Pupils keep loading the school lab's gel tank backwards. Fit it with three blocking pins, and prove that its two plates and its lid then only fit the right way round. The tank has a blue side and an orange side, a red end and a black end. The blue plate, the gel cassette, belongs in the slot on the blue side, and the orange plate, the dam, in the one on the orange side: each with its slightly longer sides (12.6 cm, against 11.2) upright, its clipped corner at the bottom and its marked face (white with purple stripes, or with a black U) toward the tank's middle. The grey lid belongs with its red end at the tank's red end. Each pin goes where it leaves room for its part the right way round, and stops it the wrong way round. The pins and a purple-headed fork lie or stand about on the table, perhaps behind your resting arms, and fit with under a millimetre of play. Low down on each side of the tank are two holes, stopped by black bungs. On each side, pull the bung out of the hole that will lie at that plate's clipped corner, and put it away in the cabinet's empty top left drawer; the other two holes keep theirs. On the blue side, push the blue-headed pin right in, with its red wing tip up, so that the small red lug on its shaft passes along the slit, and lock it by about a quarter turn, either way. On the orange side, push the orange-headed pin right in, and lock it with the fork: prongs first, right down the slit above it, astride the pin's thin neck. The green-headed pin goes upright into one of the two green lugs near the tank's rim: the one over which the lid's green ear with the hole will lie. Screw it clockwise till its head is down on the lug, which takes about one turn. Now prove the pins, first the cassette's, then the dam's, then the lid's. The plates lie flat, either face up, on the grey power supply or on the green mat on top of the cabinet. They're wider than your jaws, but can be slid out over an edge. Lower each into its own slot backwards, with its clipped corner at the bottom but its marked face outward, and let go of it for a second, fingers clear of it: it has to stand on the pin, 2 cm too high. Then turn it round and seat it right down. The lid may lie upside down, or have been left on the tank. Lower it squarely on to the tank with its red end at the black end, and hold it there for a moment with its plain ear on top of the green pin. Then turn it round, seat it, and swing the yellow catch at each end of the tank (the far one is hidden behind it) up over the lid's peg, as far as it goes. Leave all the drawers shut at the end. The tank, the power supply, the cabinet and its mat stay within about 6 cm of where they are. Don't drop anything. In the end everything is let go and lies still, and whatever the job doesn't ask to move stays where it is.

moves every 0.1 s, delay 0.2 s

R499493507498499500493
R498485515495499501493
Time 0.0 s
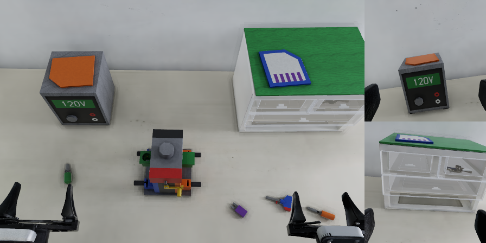C560 R578661297506511599600494495100 L426653302499494600599510502100

R498480525495499501487
R497478531497498501490
R496484537499498502484
R494489540499498502488
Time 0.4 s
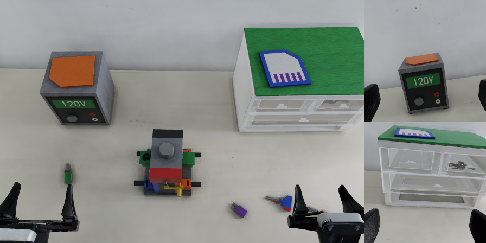C560 R578659303505520598600494496085 L426653302499494600599510502100

R494495543499498502484
R493498544500498502489
R495497531501499502494
R495499531502499502487
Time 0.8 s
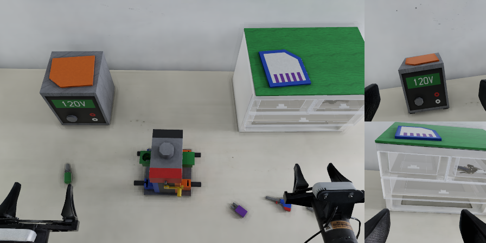C560 R576659316502525597600496499064 L426653302499494600599510502100

R495503535501500502488
R495504532501500502494
R494504534
R494507537501500501500
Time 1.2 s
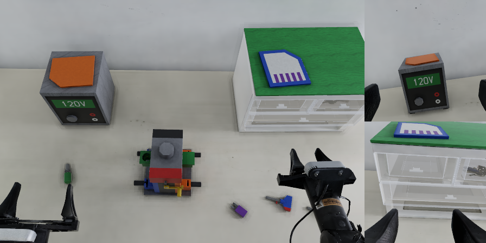C560 R575663326501528596600499499052 L426653302499494600599510502100

R494506537
R493507538
R492509539502500501500
R493510540
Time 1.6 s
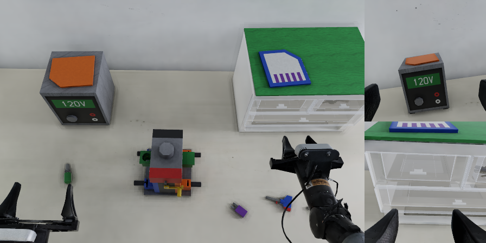C560 R573667337501529596600500499052 L426653302499494600599510502100

R495504527
R496501524503500501500
R497500523503500501500
R497500524503500501500
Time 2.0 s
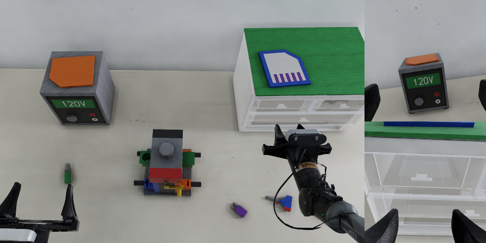C560 R572671346501530595600500499052 L426653302499494600599510502100

R497499521
R498498514
R499496512
R499495512
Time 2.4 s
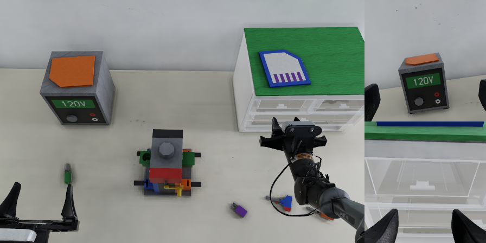C560 R571673353501529596600500499052 L426653302499494600599510502100

R499495513
R499496512
R499498511
R499498511
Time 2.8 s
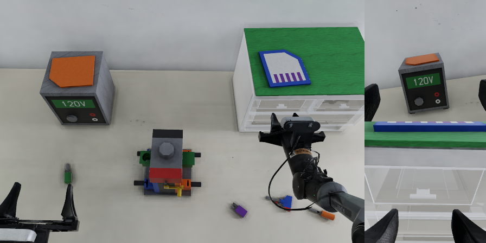C560 R571672356501528596600501499052 L426653302499494600599510502100

R500499509
R501499506
R501499504
R501499503
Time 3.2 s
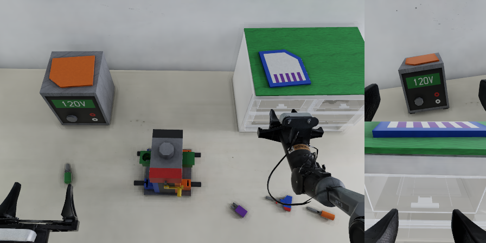C560 R570672358500527596600501499052 L426653302499494600599510502100

R501499503
R501500503
R501500502
hold
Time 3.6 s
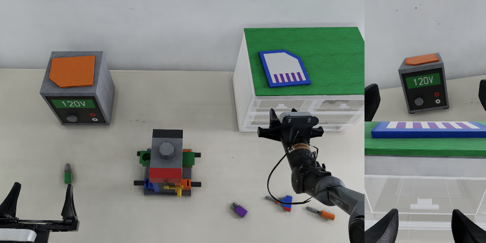C560 R571672359500527596600501500052 L426653302499494600599510502100

hold
R500499503
R500499505
R500500506
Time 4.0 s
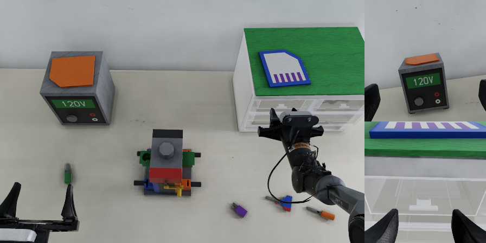C560 R571672359500527596600501500052 L426653302499494600599510502100

R500500506
R500500506
R500500506
R500500506
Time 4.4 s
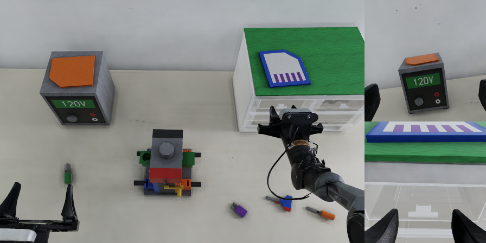C560 R571672361500527596600501500052 L426653302499494600599510502100

R500500500
R500500500
hold
hold
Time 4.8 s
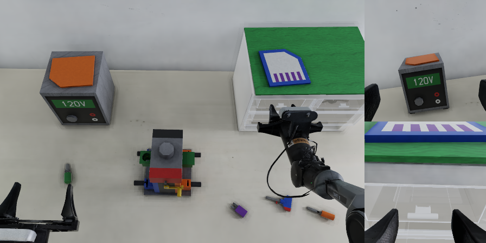C560 R571672362500528596600501500052 L426653302499494600599510502100

R500500499
R500500498
R500500498500500500460
R500500498500500500460
R500500498500500500464
R501500498500500500473
R501500498500500500473
